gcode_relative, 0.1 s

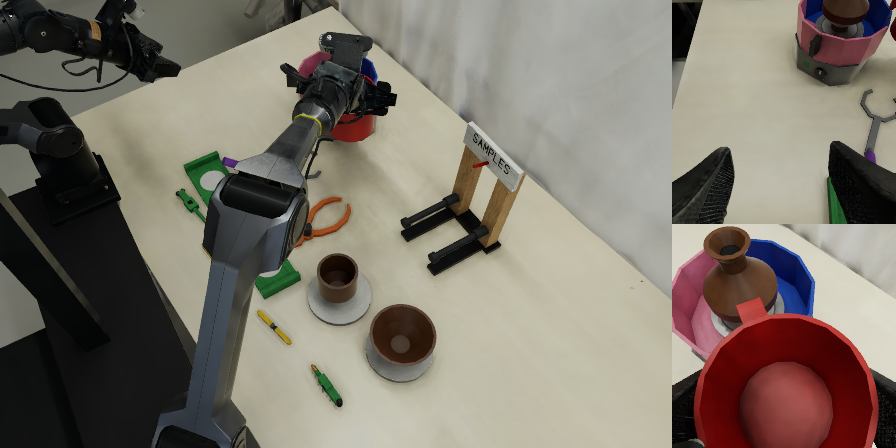R 470 115 171, 46 52 -72, 75 -67 0, 88. L 212 323 215, 74 9 -67, 11 -99 -1, 60. Camera 48 -518 870, 30 48 -82, 85 -52 1

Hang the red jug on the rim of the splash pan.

T1 G91 G1 X-0.3 Y0.0 Z-1.5 A0.0 B0.0 C0.0 S47.4
T2 G91 G1 X0.0 Y0.0 Z0.0 A0.0 B0.0 C0.0 S59.7
